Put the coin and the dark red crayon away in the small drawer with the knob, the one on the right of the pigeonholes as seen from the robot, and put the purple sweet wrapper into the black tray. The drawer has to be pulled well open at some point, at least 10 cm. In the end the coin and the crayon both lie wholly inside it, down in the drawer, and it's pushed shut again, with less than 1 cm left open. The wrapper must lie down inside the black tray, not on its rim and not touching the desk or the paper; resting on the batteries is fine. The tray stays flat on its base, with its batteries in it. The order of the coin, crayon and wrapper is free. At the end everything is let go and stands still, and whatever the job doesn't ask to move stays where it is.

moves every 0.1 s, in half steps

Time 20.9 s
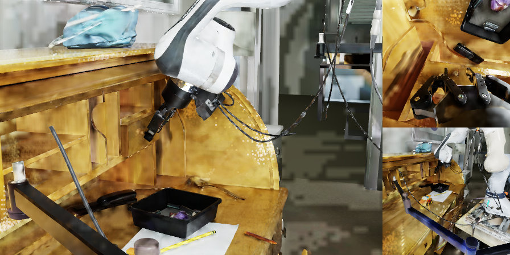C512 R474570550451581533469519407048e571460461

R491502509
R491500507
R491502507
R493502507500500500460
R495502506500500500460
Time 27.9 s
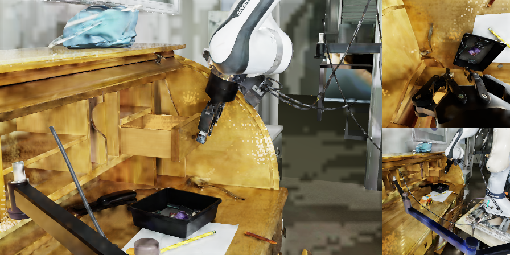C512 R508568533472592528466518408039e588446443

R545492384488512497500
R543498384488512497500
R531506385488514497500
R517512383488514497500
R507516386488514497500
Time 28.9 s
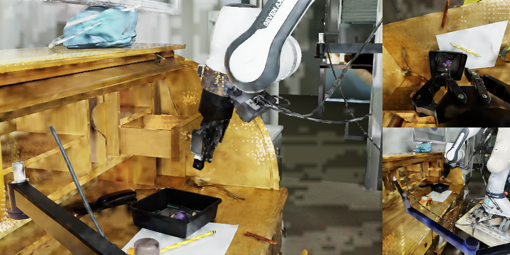C512 R505576500480596519452508412039e592444436

R421554469494508501500
R410556476496508502500
R406558477496506502500
R404558477496506502500
R402558477496506504500
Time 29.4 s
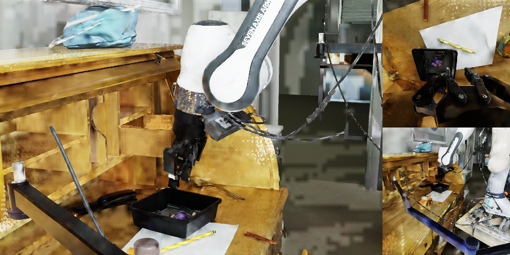C512 R492586494483597517448506415039e579449441

R402558477496506504500
R404558477496506504500
R404558475496506504500
R404558475494506503500
R410554478496506502500
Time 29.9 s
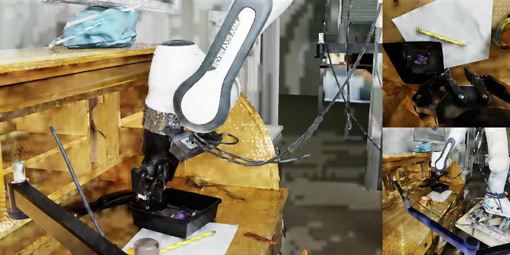C512 R476595489483597515445503417039e566456446

R429542484496506502500
R441536485496506502500
R451530489
R457526489
R461522488496504500500
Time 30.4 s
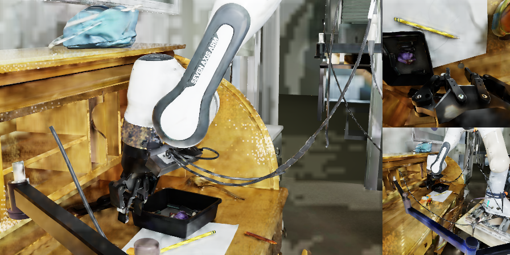C512 R467601487482597514443501418039e558462447

R467520488
R473516489
R477514489
R479512488
R479512488496502500500
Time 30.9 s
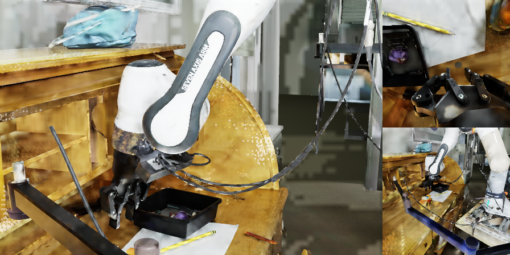C512 R463604486483598514442501419039e555465448

R479512488
R485510490
R489506491
R493504491
R495502489
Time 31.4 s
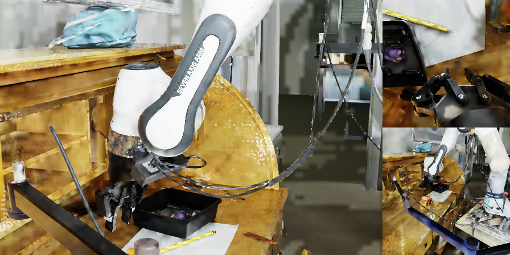C512 R461605486483598513442501419039e553467448

R497500490
R497500490
R497500490
R497500492
R499500494
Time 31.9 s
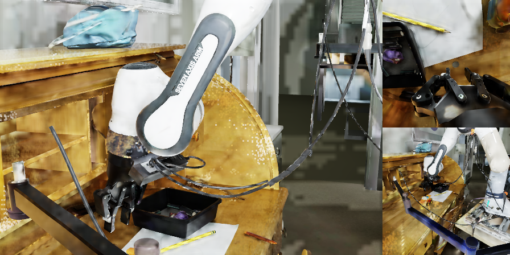C512 R460605485483598512441500419039e553467448

hold
hold
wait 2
R493520505
R487536509
R483546510
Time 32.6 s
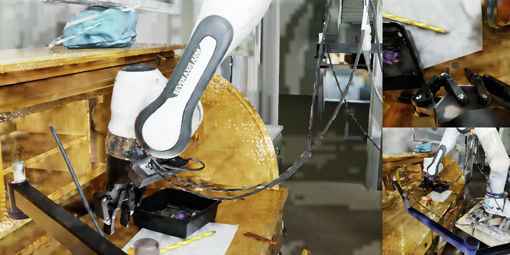C512 R460607485483598512441500420039e552468448

R479548512
R479542512
R481534512
R483526510
R487522509
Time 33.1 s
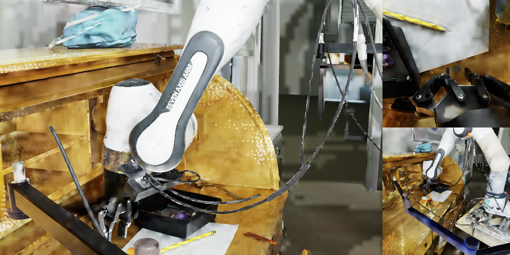C512 R458614485485598511440500420039e548473450

R489516509
R491514509
R491510509
R493510509
R493510509
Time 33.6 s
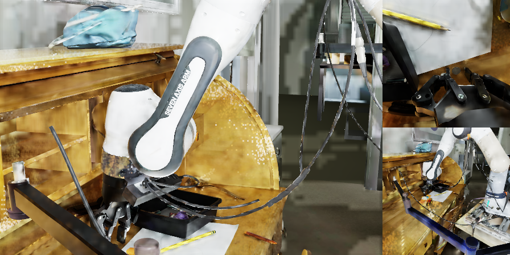C512 R458617485485598511441500420039e547475451

R493510509
R493508509
R493506509
R495504509
R495504509
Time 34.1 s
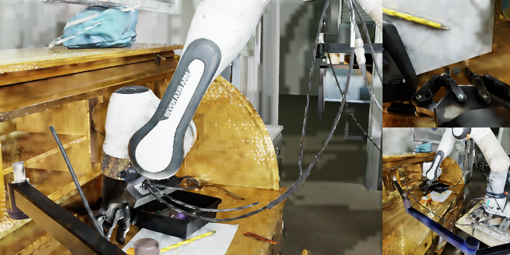C512 R457617486484598511441499420039e546476451

R497504508
R500506504
R502506500
R502506500
R502506500
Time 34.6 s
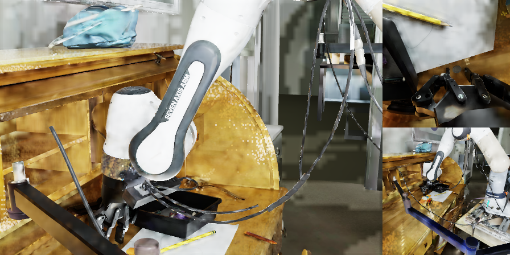C512 R457617486483598512441500419039e546476450

R504506498
R504506498
R504504498
R504504498
R504504498
R504504498
R504502498
R504498498
R504498498500500498461
R504498498500500498461
R504500498500500498465
R505496494498500498474
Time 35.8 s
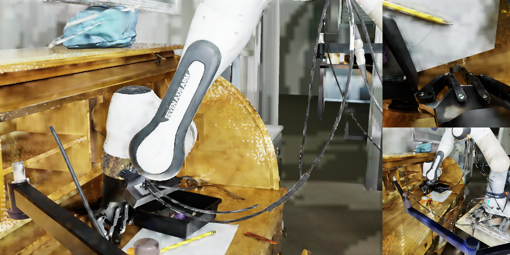C512 R456617487482598513441500419023e546476450

R507496493498500498478
R507496493498500498478
R507496493498500498478
R507496493
R507496493
R507496493
R507496495
R507486493
R507474493
R513456489
R519436490
R525418491
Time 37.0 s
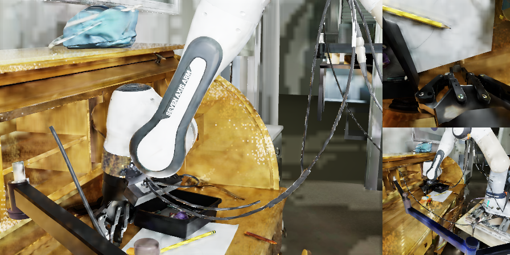C512 R458615486484598512441500419023e547474450

R529404489
R525420493
R519440494
R512460497
R508472501
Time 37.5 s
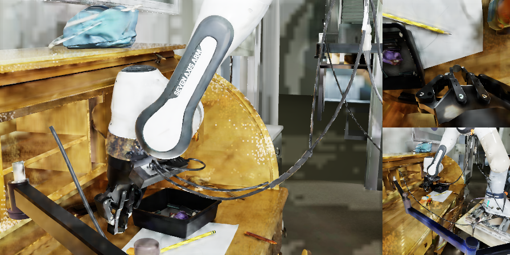C512 R461607484484598512442501419023e553467447

R504478502
R500478504
R500482504
R500488502
R500496500
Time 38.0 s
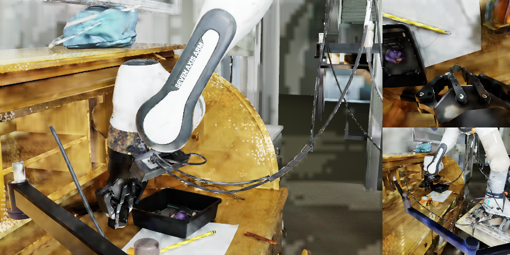C512 R461604485483598512441500419023e554466447

hold
R500504500
R498504500
R498504502
R498502502
R498502502
R498502502
R498502502
R498502502
R515462512
R532420522502500504490
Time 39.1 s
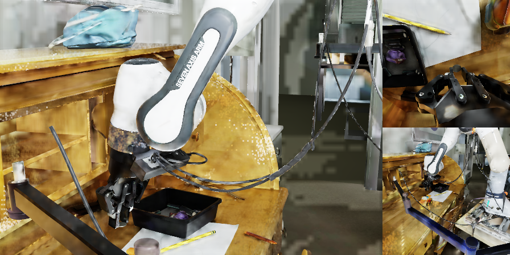C512 R461603485483598512441499419023e556464447

R549382530
R567354532501498506490
R578344527
R582344523501498506490
R582348521
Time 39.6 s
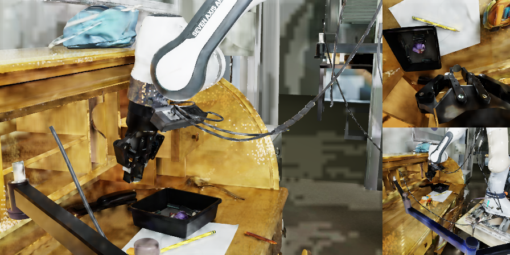C512 R470578493479597512441497419023e572453444

R580354519501498506490
R577360529501498506490
R572364540501496506490
R563380567501496508490
R552396592503496510490
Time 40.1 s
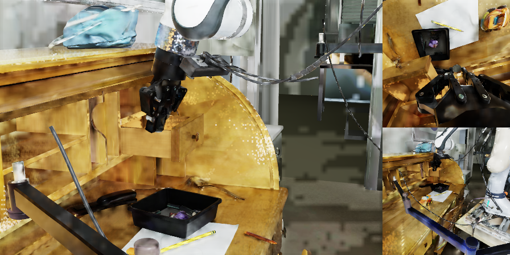C512 R481554502474596512443495418023e588445436

R535434604503498512490
R516464608503498512490
R500484605503498512490
R489494577501498508490
R479504582503498508490
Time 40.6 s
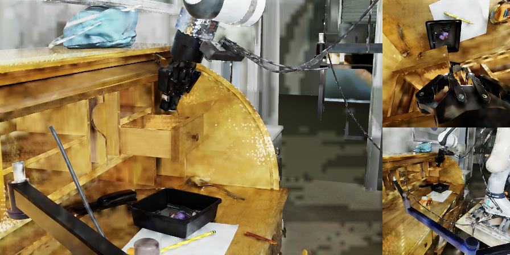C512 R487547518467594512445492417023e591444437

R472510591503498510490
R470512607505498513490
R474512594505500509490
R475514598505500509490
R471514601505500511490
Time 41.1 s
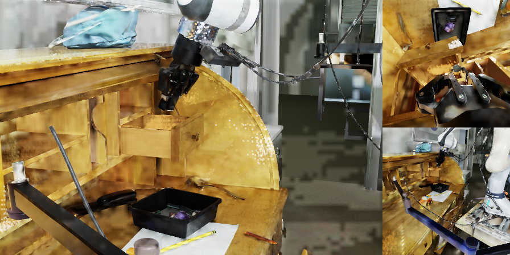C512 R485549530462592512447489416023e586447444

R470514611507500513490
R475512594505500509490
R471536579505500507490
R463558564506500505490
R458572556506502505490
